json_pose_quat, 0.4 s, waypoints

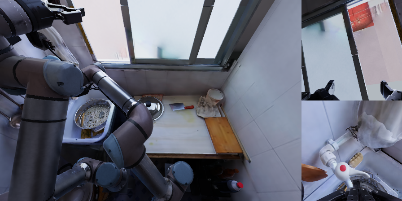R 487 523 413, 39 42 -82, 71 -71 -3, 0. L 416 226 852, 95 -31 -10, 32 92 24, 88. Camera -88 -40 945, 63 0 -77, -2 -100 -1
{"right": {"position": [0.487, 0.523, 0.413], "rotation": [0.126, -0.884, -0.361, -0.270], "gripper": 0.000}, "left": {"position": [0.416, 0.226, 0.852], "rotation": [0.671, 0.205, 0.712, -0.024], "gripper": 0.088}}

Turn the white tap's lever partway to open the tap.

{"right": {"position": [0.509, 0.530, 0.413], "rotation": [0.125, -0.884, -0.362, -0.270]}}
